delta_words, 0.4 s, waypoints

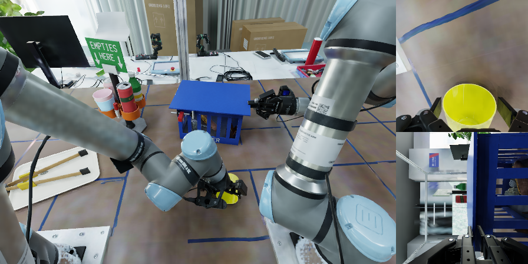R 198 462 652, -100 0 9, 0 100 0, 13. L 88 619 343, 31 94 11, -92 27 27, 84. Camera 651, -1 68 73, 100 2 0

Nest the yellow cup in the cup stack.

R right 0 tipaway 0 close 1 L right 1 away 1 close 40
